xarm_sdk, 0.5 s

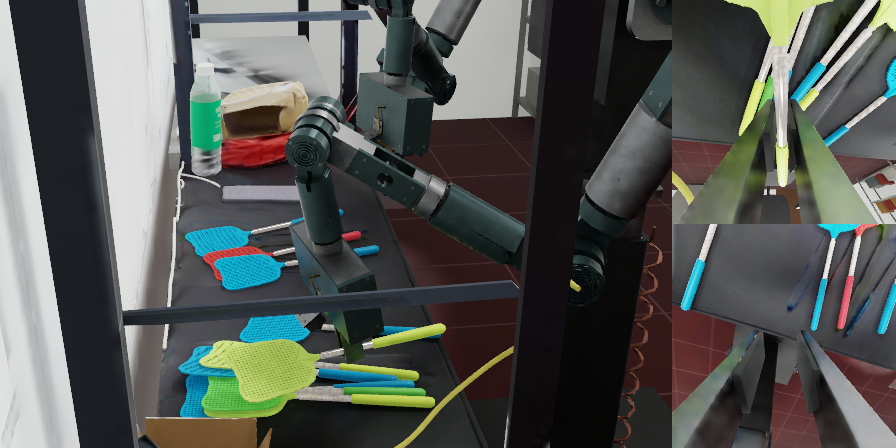R 334 -11 160, 7 3 -100, 31 -95 0, 25. L 431 298 70, -19 -12 -97, 28 -96 6, 7. Camera 559 1179 658, -11 -90 -42, -99 12 0
right.set_servo_cartesian([334.2, -11.4, 160.3, -179.8, -4.2, 17.8])
right.set_gripper_position(265)
left.set_servo_cartesian([431.3, 297.9, 70.2, 176.4, 12.4, 15.3])
left.set_gripper_position(75)

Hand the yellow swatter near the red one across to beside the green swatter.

right.set_servo_cartesian([334.3, -11.4, 160.3, -179.7, -4.2, 17.7])
right.set_gripper_position(252)
left.set_servo_cartesian([376.5, 383.2, 50.4, 180.3, 15.4, 20.0])
left.set_gripper_position(0)
